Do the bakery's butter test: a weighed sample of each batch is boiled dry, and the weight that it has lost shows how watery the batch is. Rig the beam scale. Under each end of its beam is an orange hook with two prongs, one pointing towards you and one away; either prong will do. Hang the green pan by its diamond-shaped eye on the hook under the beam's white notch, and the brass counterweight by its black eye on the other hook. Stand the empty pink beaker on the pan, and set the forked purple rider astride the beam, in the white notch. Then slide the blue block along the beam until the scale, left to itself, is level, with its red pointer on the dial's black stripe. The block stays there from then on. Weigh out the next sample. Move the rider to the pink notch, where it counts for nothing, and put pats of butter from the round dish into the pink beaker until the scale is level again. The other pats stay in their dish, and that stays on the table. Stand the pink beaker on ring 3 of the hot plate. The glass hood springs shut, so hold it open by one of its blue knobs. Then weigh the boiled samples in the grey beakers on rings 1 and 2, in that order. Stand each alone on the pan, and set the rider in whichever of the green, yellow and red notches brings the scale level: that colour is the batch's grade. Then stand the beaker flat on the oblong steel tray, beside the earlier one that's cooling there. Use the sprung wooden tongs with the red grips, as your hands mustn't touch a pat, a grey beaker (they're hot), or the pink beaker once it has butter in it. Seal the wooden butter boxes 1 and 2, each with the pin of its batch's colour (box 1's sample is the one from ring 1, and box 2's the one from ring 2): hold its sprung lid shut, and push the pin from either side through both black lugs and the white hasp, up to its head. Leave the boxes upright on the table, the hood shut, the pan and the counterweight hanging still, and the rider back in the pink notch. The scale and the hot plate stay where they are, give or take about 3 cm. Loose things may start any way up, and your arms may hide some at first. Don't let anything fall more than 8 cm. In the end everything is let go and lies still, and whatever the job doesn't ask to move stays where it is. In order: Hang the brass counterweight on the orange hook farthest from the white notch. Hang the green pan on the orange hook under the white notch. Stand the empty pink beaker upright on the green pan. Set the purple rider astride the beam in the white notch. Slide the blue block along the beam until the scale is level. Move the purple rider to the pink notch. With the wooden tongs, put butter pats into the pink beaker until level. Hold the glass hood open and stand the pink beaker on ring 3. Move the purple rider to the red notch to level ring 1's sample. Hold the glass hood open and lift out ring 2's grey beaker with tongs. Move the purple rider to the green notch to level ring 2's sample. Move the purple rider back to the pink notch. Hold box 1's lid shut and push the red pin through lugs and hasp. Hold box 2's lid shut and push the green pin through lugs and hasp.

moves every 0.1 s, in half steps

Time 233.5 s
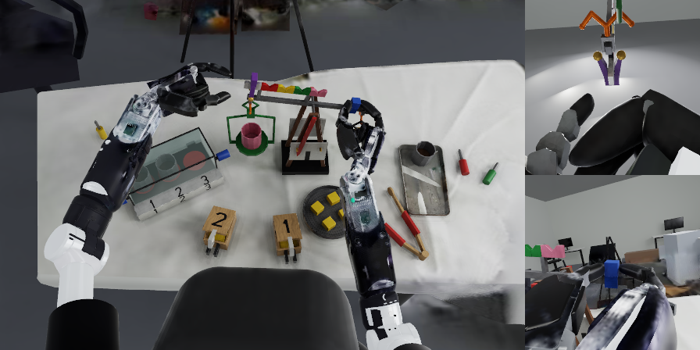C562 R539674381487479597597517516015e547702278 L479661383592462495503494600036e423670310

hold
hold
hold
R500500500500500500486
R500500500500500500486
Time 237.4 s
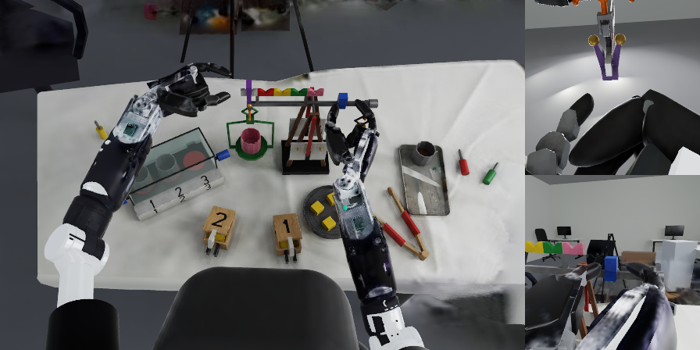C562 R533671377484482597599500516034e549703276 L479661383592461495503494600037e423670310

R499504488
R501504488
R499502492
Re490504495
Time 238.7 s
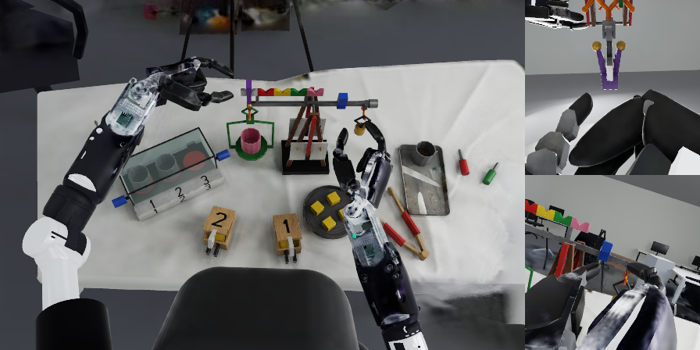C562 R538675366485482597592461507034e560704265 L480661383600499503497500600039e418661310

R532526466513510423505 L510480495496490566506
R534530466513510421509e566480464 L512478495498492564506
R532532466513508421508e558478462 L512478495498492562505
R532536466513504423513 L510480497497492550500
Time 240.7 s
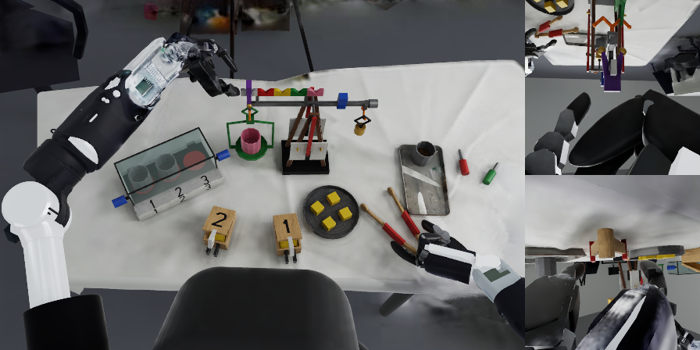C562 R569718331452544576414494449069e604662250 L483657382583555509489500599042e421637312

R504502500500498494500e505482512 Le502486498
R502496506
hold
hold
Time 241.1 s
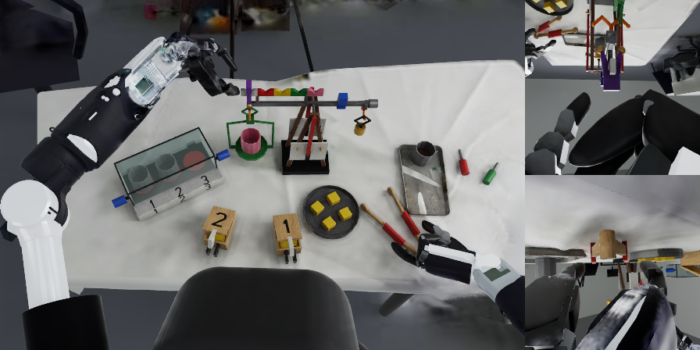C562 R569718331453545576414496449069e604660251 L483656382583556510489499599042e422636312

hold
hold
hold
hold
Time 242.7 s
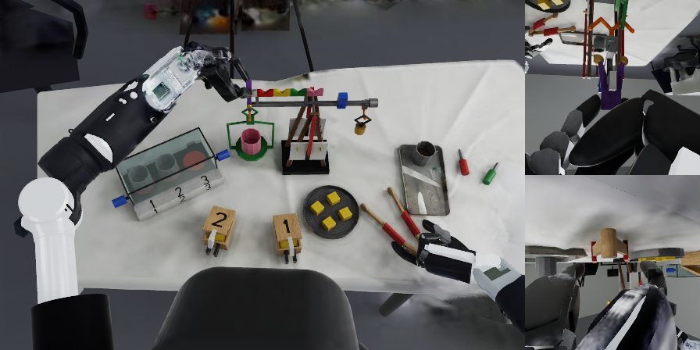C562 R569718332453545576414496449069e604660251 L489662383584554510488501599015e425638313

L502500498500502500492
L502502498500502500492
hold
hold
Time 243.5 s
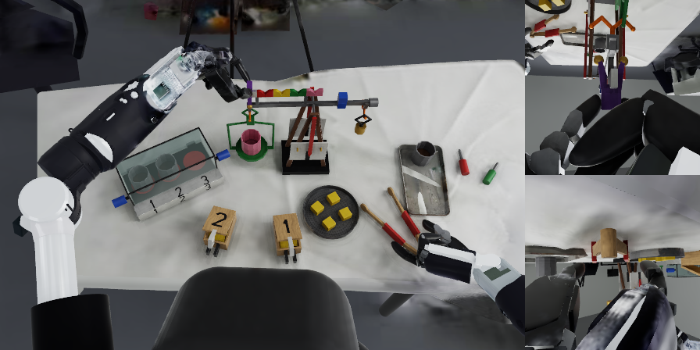C562 R569718332453545576414496449069e604660251 L489662382583554509489501599015e425638313

L506484502501500508492
L512468501501500518492
L514454501503502522492
L510450501503502520492
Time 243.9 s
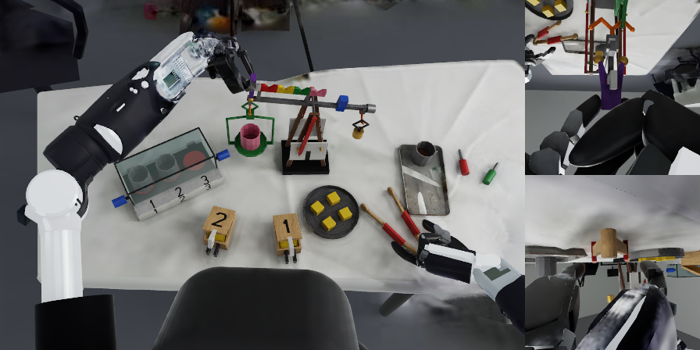C562 R569718332453545576414496449069e604660251 L491657382577563509490499599015e430632314

L536462502503500514492
L564474502503500510492
L596500500
L614514501
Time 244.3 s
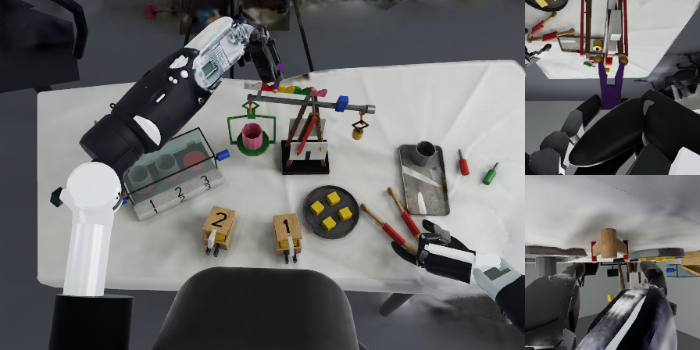C562 R569718332453545576414496449069e604660251 L506653383572568510490497599015e445630315

L610522497
L594518496
L554526499
L520534499
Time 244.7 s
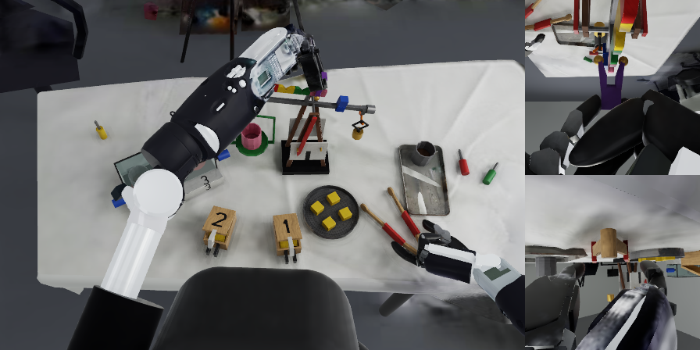C562 R569718332453545576414496449069e604660251 L521657382572568509491496599015e461634315

L500532502
L500528500
L498516500
L498510500e498492498
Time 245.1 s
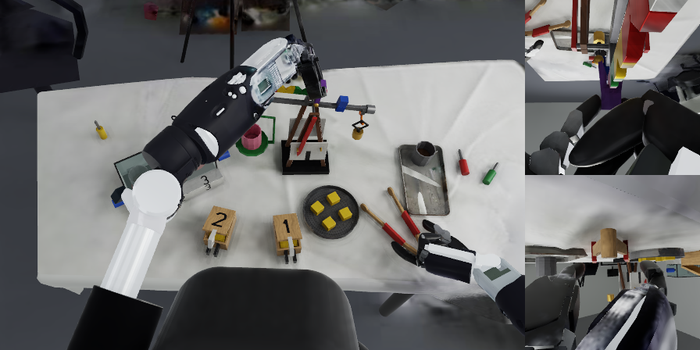C562 R569718332453545576414496449069e604660251 L522662382573568509490497599015e460636315

L496504502500498498514e500490498
L496502502502500502514
L498502500500500500510
hold
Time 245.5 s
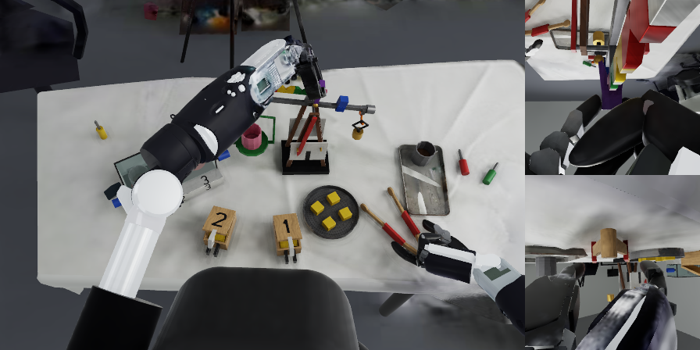C562 R569718332453545576414496449069e604660251 L521662382573568509490497599017e460634315

hold
hold
L498500500500500500525
L500500500500500500525
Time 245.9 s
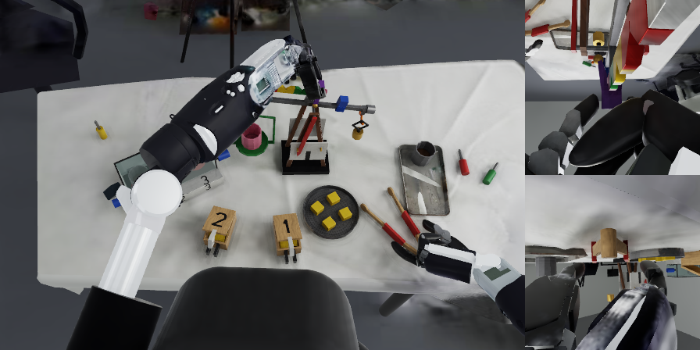C562 R569718332453545576414496449069e604660251 L521662382573568509490497599031e459634315

L500500500500500500514
hold
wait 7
R495508510500500500496 L486494501
R487514521 L472486504
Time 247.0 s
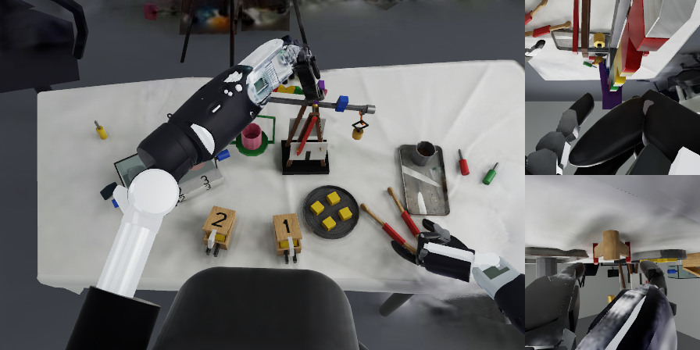C562 R569719333453545576414496449069e604661252 L519662382573568509490497599037e458634315

R482514525500498500490 L462480506
R481512523500500500491 L464480502
R487510515500500502489e495504522 L478488501
R491508509500500502492e499496520 L494494500
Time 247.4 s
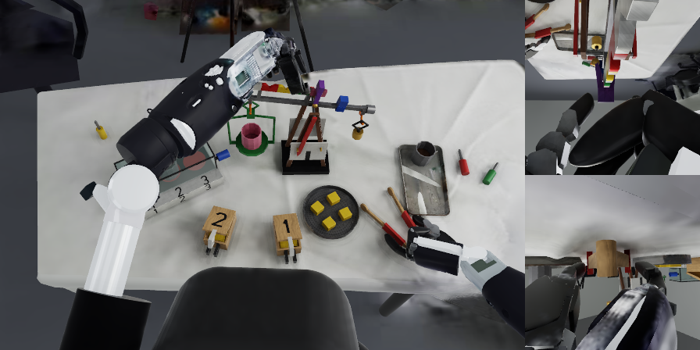C562 R566721337453546576414496449058e603664256 L514659383573568510490497599037e453632315

R498506506502500500492
R498506504
R498506500500498500483
R496502500500498500484
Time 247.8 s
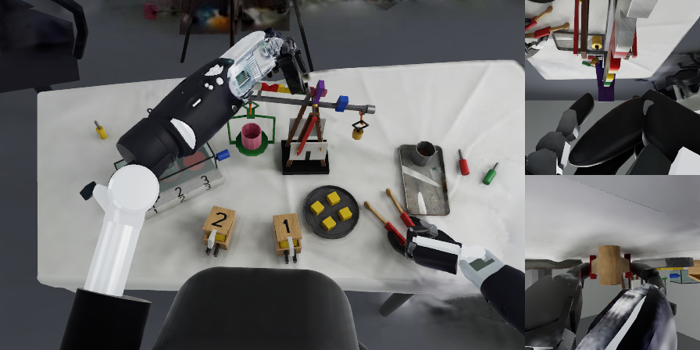C562 R566722337453545576414496449042e603664257 L514659383573568510490497599037e453632315

R498500500500500500495
hold
hold
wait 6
R498480498 L478482503500498496500
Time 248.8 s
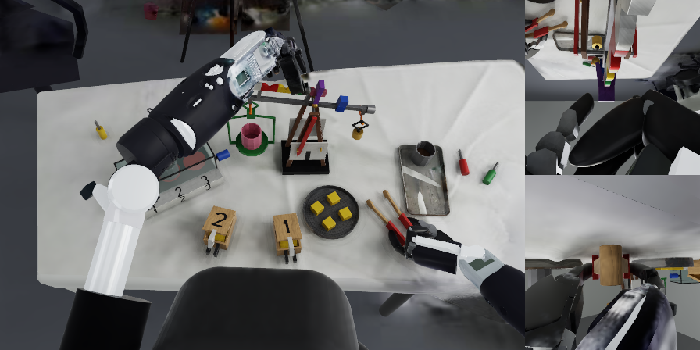C562 R565722337453545576414496449036e603663257 L514658383573568509490497599037e451631315

R496462498 L456462509501496492500
R481442491488506499500 L417448511505490482500
R461432482476510500500 L392448505506488476500
R436432472468508494500 L368466498506486474500
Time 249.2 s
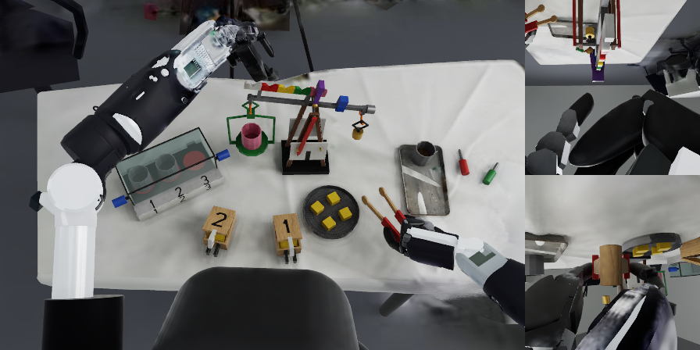C562 R561712335456553573412491453036e605656255 L500650384579559515485495599037e437628314

R422438467461506486500 L363484489506486472500
R414458467463498478500 L362510481504484472505
R412478470464490472500 L366526474504486474505
R424494477474488476500 L372548466504486476505
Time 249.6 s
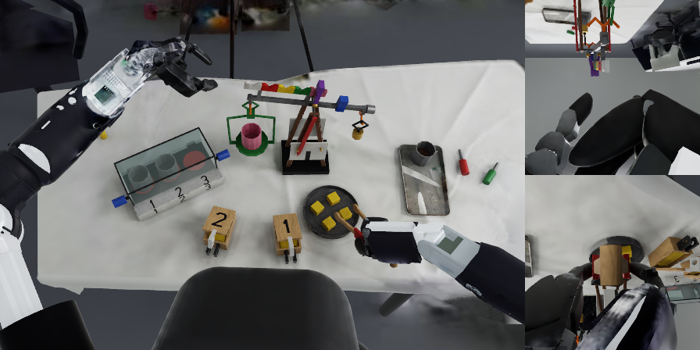C562 R543705327470581551410493457035e604654262 L470651379588539526474494596038e408633302

R441500486485486479500 L377562464504486476505
R469502492493492488500 L387576459503488478505
R488496501 L393584457501488480505
L401590454501488482500
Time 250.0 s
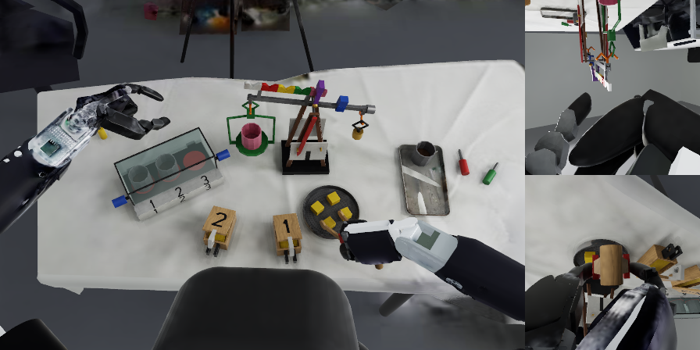C562 R537705325473585545412498453035e602657268 L449666370591523533467495594040e393639288

L405596454501488484500
Re500488506 L411602452501488484500
Re500488506 L413604449499488486500
R502498504 L419608449499490486500
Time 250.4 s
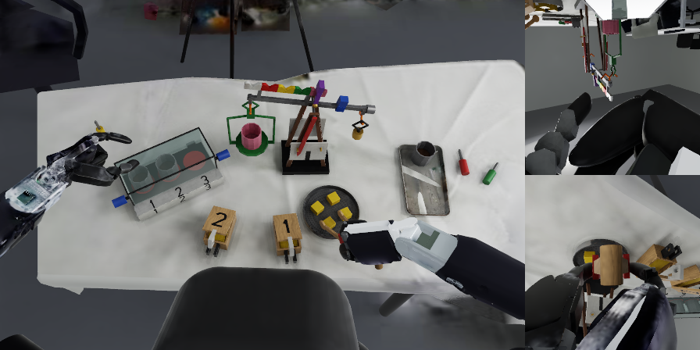C562 R537705325473585546412498453035e602656268 L432685360591511539461497592040e387644279

L421608451501490486500e486540473
L427612451499490488500e491548481
L433612450497492488500
L449592459497494492500
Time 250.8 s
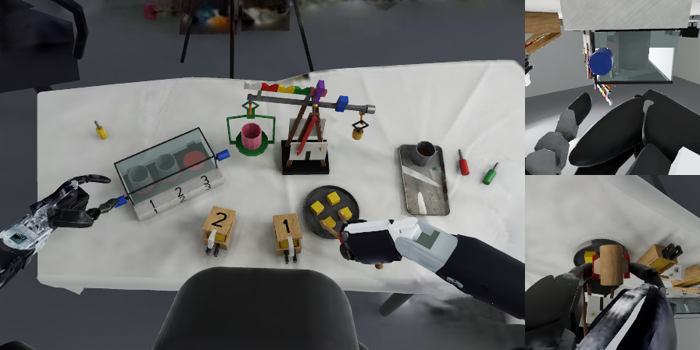C562 R537705325473585546412498453035e602656268 L418706351590501544456499590040e385652276

L462574468498494494500
L481538483
L492516493
L496502500
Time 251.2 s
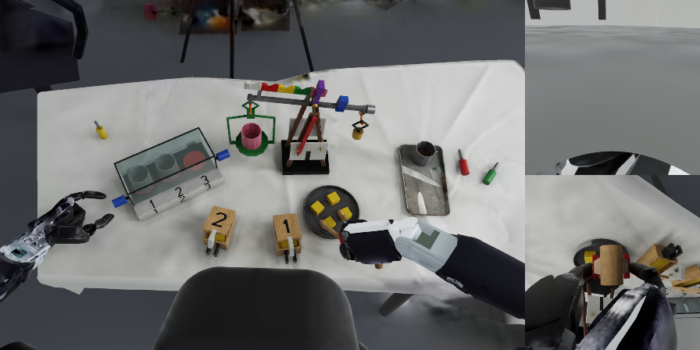C562 R537705325473585546412498453035e602655268 L415713348589500545455500589040e385656276

L496502500
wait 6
R502512504504492504500
R506526506510486507500
R508534505510488507500
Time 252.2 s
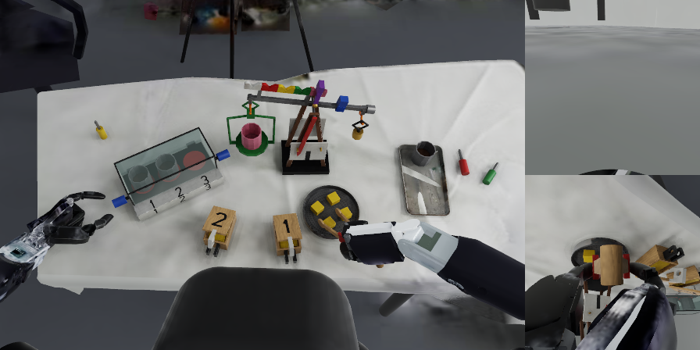C562 R538708327467581549415498447035e602656268 L414713348589500545455500589040e385656275

R506534504506488506500
R500528504502492504500
R496522504
R494512500498500500484
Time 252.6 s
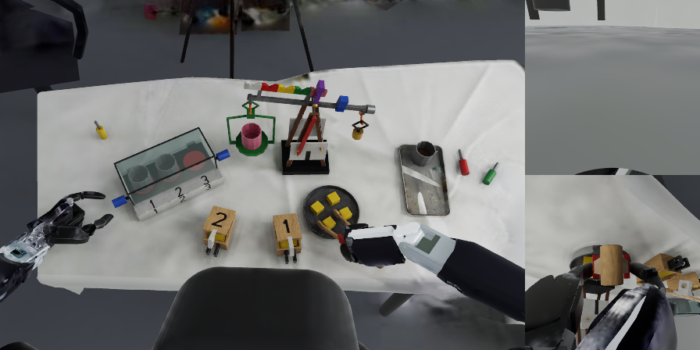C562 R538713328464579549417497444031e602658268 L414713348589500545455500589041e385656275

R496506498500500500484
R500502498500500500478
R500502498500500502480
R498502498498500502480
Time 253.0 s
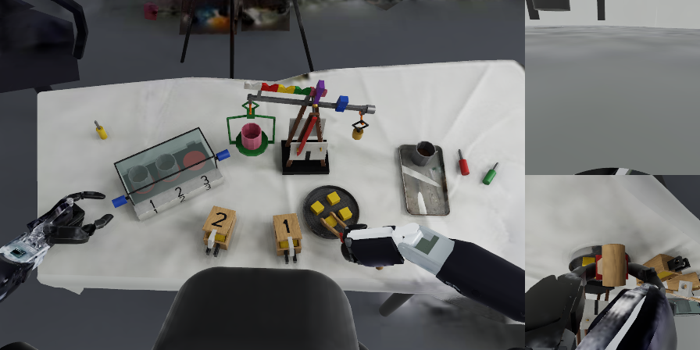C562 R538713328464579550417497444026e602658268 L414713348589500545455500589041e385656275

R500502498498500500480
hold
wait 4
R498480500
R498460500
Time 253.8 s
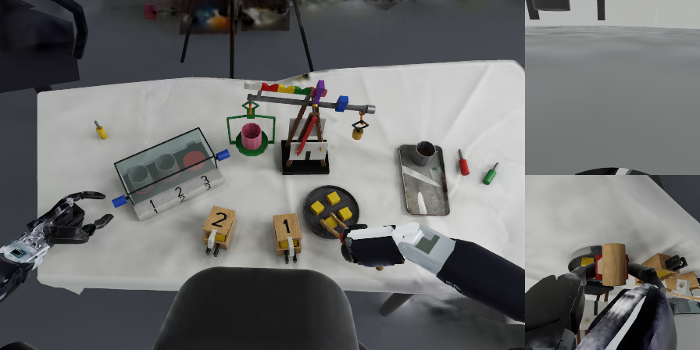C562 R538711327464580548417496444026e601658269 L414713348589500545455500589041e385656275

R473440520506506502490
R448430537508514501490
R417428553510518505490
R402430564514522505490
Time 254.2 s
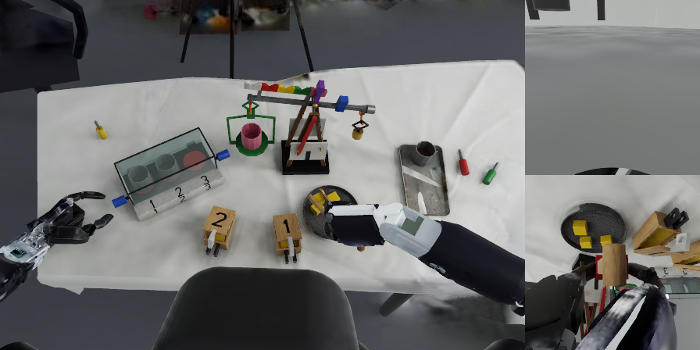C562 R527699336470577556411498455026e597662277 L414713348589500545455500589041e385656275

R390438567514522507490
R386446569515522509490
R384462570514524507490
R384474568512524507490e393514585
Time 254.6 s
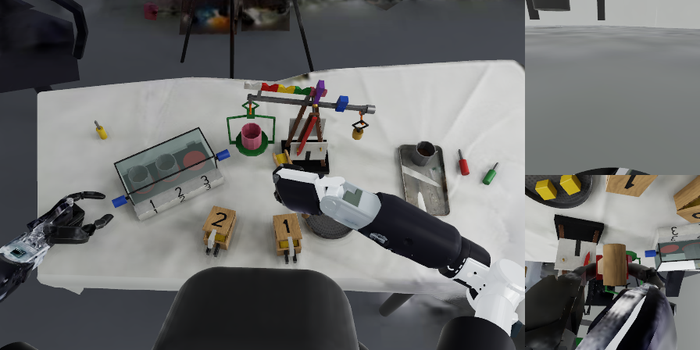C562 R508691349479571567404499472026e581671292 L414713348589500545455500589041e385656275

R403488552510518505490e412500564
R428494541510512503490
R461498521504506502490
R486496505
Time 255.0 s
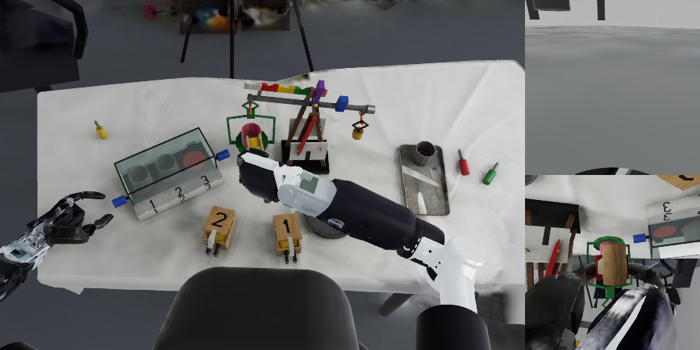C562 R493690357484567573402497481026e567672302 L414713348589500545455500589041e385656275

R498496500
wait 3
R497500514
R496502528
R494502534
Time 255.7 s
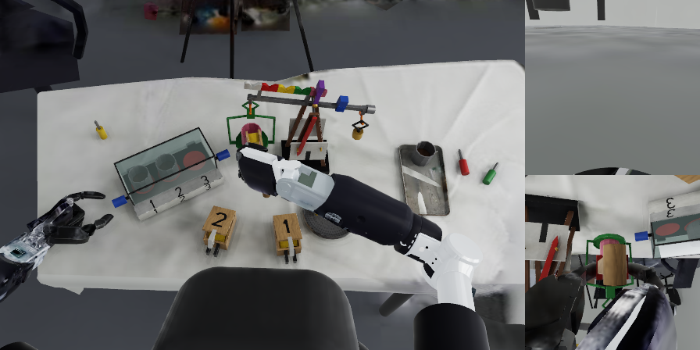C562 R493690361484567573402497481026e565671303 L414713348589500545455500589041e385656275

R492502533
R492504531
R494506528
R495508516
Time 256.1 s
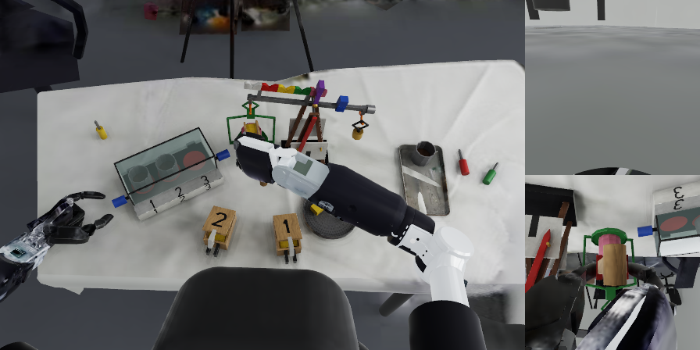C562 R492692367485567573402497482026e562669305 L414713348589500545455500589041e385656275

R498508506
R498504500
hold
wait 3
R500502500500500500514
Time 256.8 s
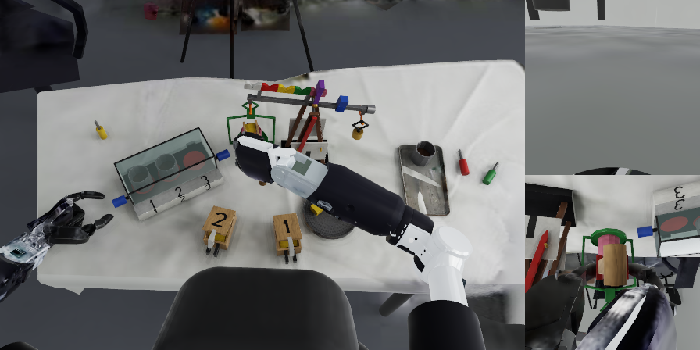C562 R492692367484567573402497481026e562669305 L414713348589500545455500589041e385656275

R500502500500500500511
R500500500500500500506
hold
hold
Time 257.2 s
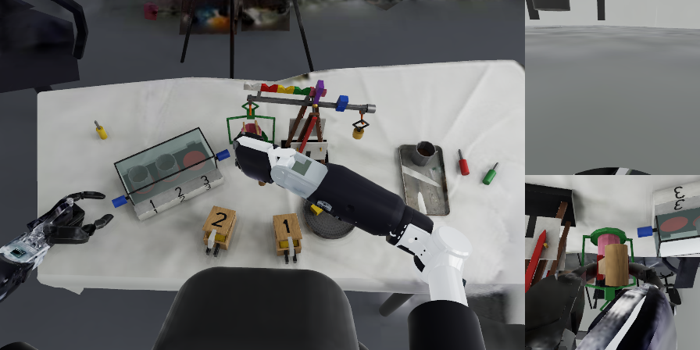C562 R491692367484567573402497481027e562669305 L414713348589500545455500589041e385656275

hold
R502500500500500500516
R504500502500500500516
R504500502500500500510
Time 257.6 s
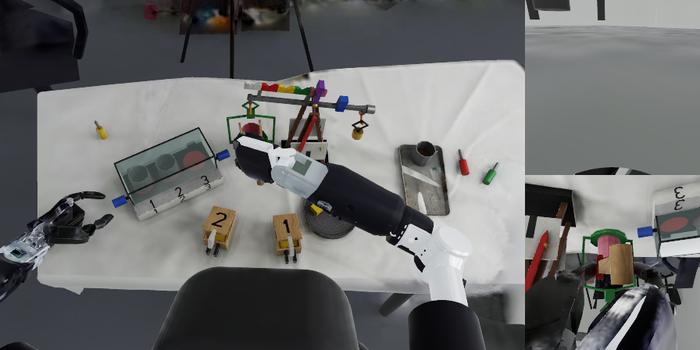C562 R492692367484567573402497481037e562669305 L414713348589500545455500589041e385656275

hold
hold
hold
R505496480
R507492459
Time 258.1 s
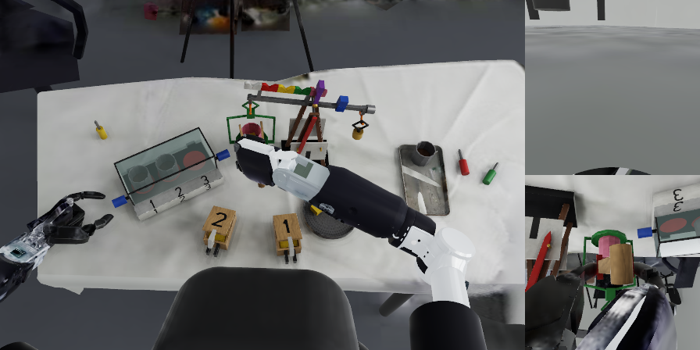C562 R492692364484567573402497481039e564670304 L414713348589500545455500589041e385656275

R509492449
R511492449
R526492438498498500500
R541490427496496500500
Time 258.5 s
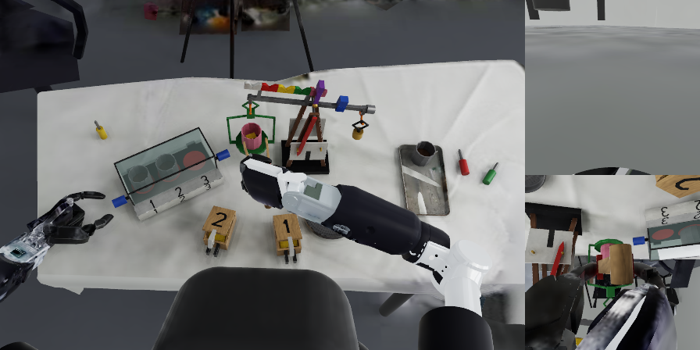C562 R496690352483567572402497480039e571672299 L414713348589500545455500589041e385656275

R565496420492494499500
R583502415490492497500
R597514422490492497500
R602522427490490497500e599450412
